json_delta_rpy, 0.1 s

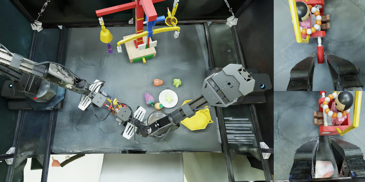R -147 65 30, 38 59 -71, 84 -55 -1, 17. L -73 171 36, -21 -40 -89, -85 52 -4, 13. Camera -257 -3 828, 29 0 -96, -2 -100 0

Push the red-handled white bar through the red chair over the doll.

{"right": {"position": {"x": 0.7, "y": 0.0, "z": 0.8}, "grip": 0.26}, "left": {"grip": 0.00}}
